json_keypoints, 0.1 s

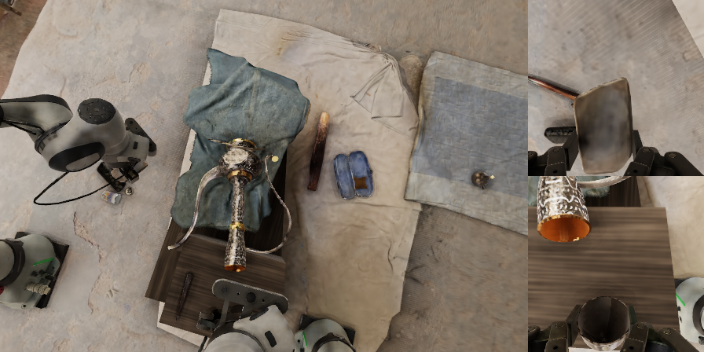R 99 -206 371, 2 3 -100, 1 -100 -2, 50. L 333 256 88, -25 16 -95, -54 -84 0, 58. Camera 277 -207 1045, 16 5 -99, 27 -96 0
{"right": {"points": [97.3, -208.7, 491.3, 98.9, -170.7, 372.2, 99.8, -240.7, 370.5]}, "left": {"points": [363.4, 237.0, 202.1, 312.1, 222.9, 87.7, 353.7, 288.6, 87.4]}}

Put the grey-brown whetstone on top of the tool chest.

{"right": {"points": [129.9, -261.1, 554.8, 129.9, -246.1, 434.8, 129.9, -276.5, 434.8]}, "left": {"points": [304.7, 215.5, 294.4, 269.6, 213.5, 178.2, 287.8, 246.1, 178.1]}}
